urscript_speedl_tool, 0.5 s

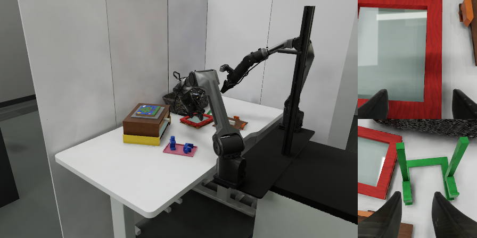R 247 473 1545, -50 82 28, 49 0 87, 28. L 96 577 1415, 39 82 42, 76 -2 -65, 55. Camera 636, 0 38 92, 100 -1 0

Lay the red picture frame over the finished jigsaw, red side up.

speedl(in_tool([0.000, 0.000, 0.000, 0.00, 0.00, 0.00]), a=5) # right
rq_move(184) # right
speedl(in_tool([0.000, 0.018, 0.022, -0.04, 0.00, 0.04]), a=5) # left
rq_move(115) # left
